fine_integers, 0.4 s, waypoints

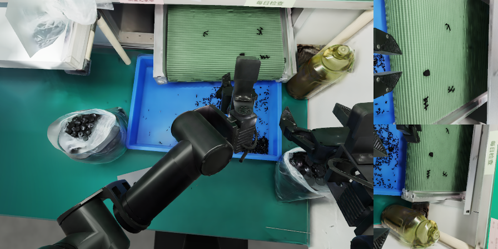R 318 -233 299, 78 1 -62, 9 -99 10, 103. L 422 -68 210, 75 -4 -66, -4 -100 2, 27. Camera 159 20 791, 19 8 -98, 7 -100 -7
31757,-23314,29887,27813,1874,13407,10300,42175,-6840,20952,28357,-419,12751,2730

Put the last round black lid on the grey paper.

31751,-23307,29861,27817,1874,13407,10300,46799,-9728,21807,28663,638,13379,2898
